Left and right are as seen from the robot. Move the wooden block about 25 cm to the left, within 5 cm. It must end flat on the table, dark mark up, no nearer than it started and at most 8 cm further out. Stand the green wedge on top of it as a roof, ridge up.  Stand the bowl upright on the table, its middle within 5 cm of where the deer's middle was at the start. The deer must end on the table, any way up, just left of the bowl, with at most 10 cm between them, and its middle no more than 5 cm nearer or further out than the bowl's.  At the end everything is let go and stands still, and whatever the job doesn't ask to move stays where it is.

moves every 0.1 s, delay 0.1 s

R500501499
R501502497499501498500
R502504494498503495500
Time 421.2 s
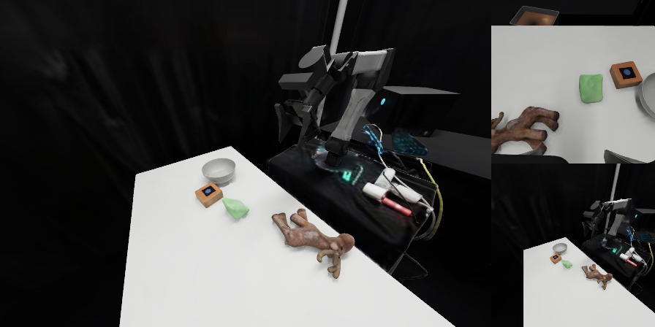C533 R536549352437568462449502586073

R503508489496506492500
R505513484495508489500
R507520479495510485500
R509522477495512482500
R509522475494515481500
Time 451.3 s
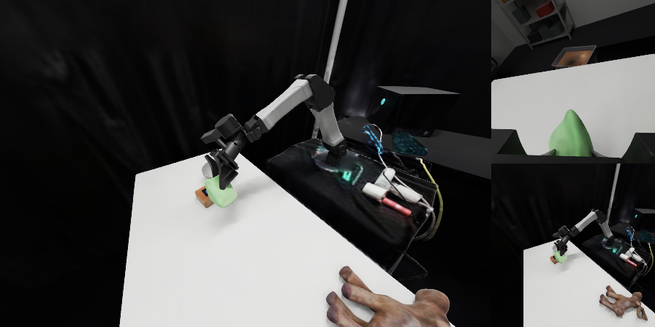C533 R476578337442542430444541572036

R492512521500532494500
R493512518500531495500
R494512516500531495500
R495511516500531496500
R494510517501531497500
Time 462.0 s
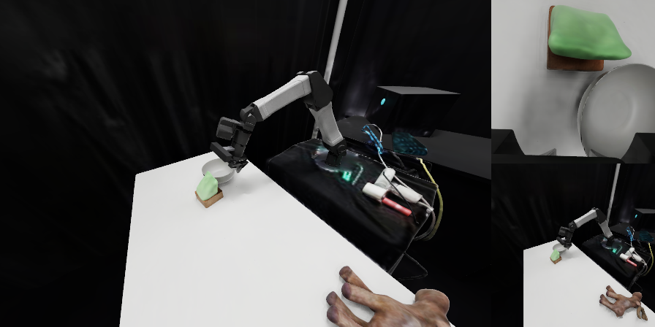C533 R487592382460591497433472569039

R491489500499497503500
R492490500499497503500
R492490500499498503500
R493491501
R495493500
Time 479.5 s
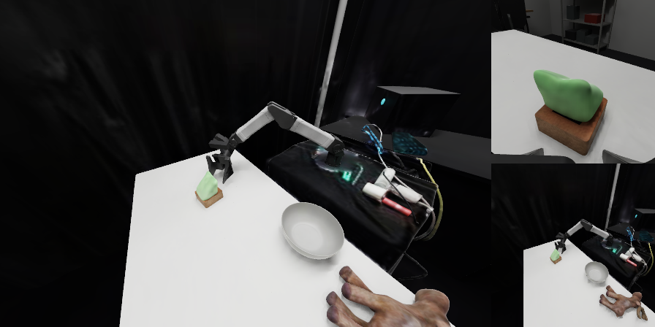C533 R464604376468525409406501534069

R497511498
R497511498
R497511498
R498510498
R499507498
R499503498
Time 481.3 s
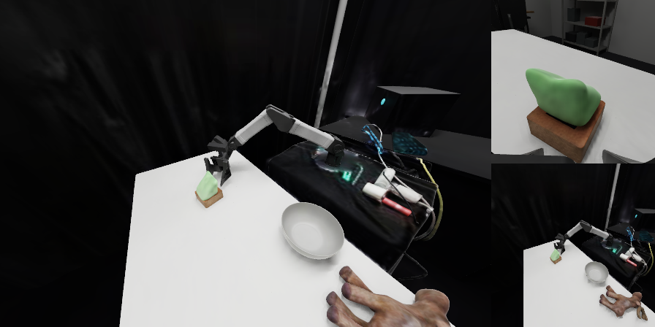C533 R461606371469523408405498532069

R504508469500497495500
R506505466501496497500
R505502474501497498500
R508502471501495499500
R511502469501494499500
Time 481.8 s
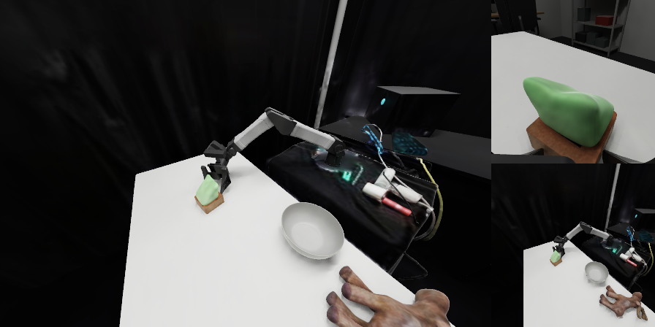C533 R464607358476524406403502525069

R512501467501493499500
R515501462501492499500
R515501459501492501500
R514501461501492502500
R515501462501493501500
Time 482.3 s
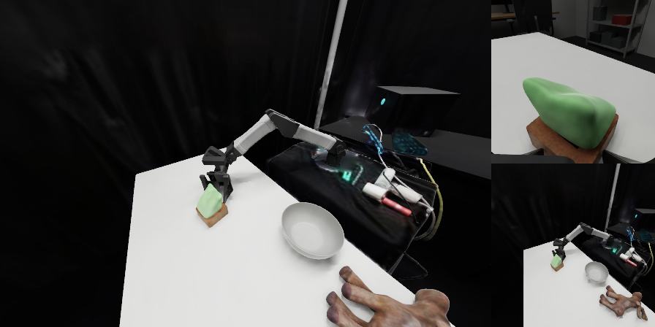C533 R469607342487524404401503514069

R515502462501493501500
R514502464501494500500
R515502463501495500500
R514502462501496500500
R515503463501497498500
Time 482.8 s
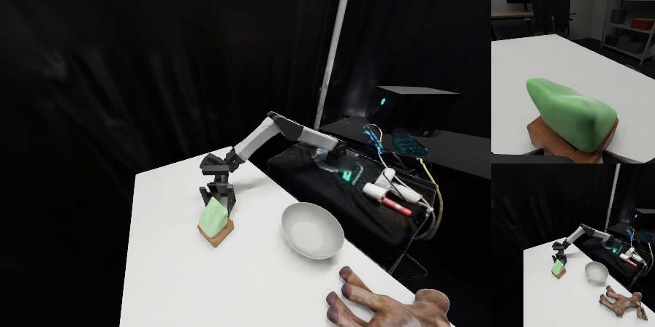C533 R474606325496523403400499504069

R518506464502498496500
R519508465502498495500
R519510469502499495500
R518511473503500495500
R513514486503501494500
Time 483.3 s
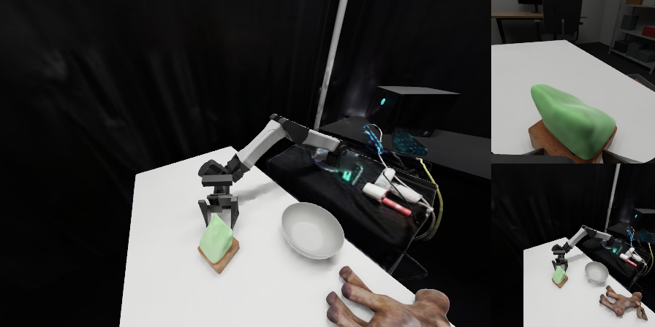C533 R479604308502522403400496497069

R509515497503502494500
R502501519503503495500
R499488535503503495500
R500471544502502497500
R495448550499502504500
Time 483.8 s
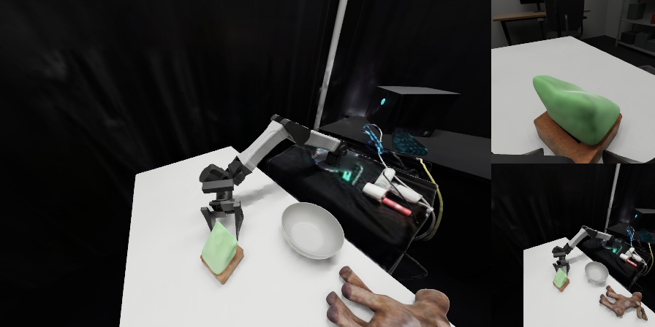C533 R484608311505527404401511498069

R492433546497501509500
R493430538497500512500
R496448523497499511500
R495466512498499511500
R496477507498500508500
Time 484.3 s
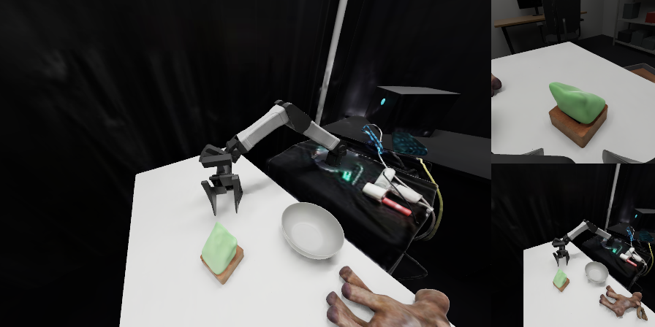C533 R483594323503526403400509499069

R496479506499500507500
R497479506499500506500
R497479507499500506500
R496479506499501506500
R496482506499501504500
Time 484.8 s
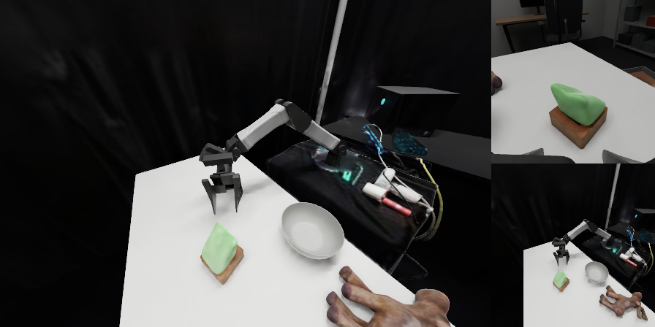C533 R482590323503525403400504498069

R499492505
R501504502
R503511501
R503511500
R503510500
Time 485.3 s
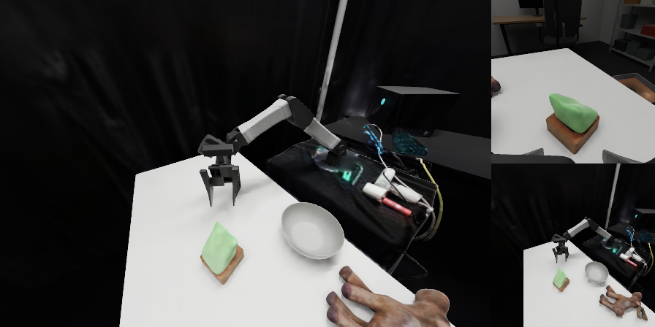C533 R481586325501524403400501499069

R502508500
R502508500
R502508500
R501507500
R500506499
R500505499
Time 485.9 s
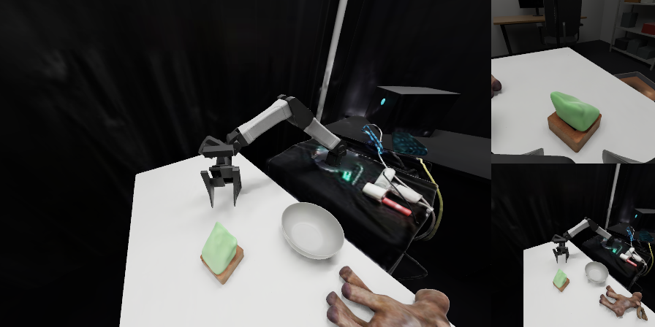C533 R482587325501525403400501499069

R500505499
R500505499
R500505499
R500503500
hold
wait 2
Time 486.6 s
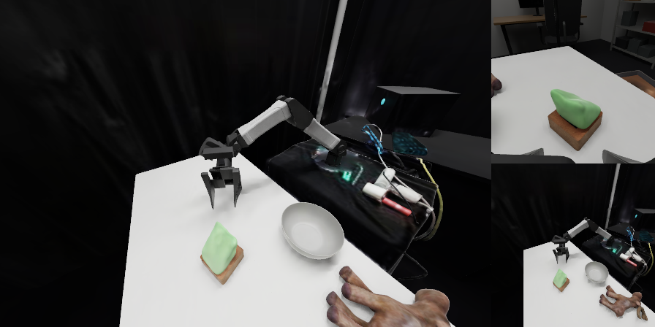C533 R482588325502525403400503499069

hold
hold
hold
hold
hold
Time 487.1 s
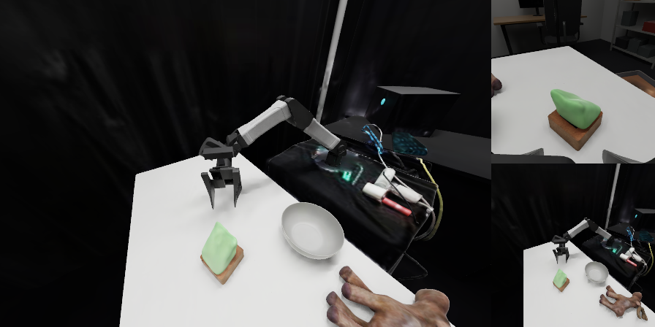C533 R482588325502525403400503499069

done
